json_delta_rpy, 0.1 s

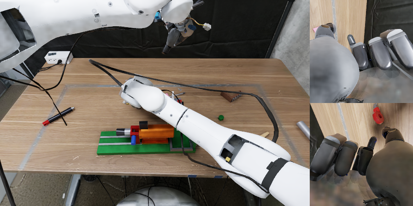R 586 97 54, 25 -48 -84, -89 -46 0, 20, tips -54 -150 226, -52 -176 224, -27 -140 130, -8 -146 121, 9 -152 116. L 640 -20 298, 27 59 -76, 90 -44 -2, 32, tips -61 151 218, -61 192 218, -28 152 127, -8 158 118, 9 162 111. Camera 64 4 642, 67 3 -74, 2 -100 -2

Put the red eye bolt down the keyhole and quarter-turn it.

{"right": {"position": {"x": 2.5, "y": -5.0, "z": -6.3}, "rotation": {"roll": 0.0, "pitch": 0.0, "yaw": -0.6}, "grip": 0.23}, "left": {"grip": 0.35}}
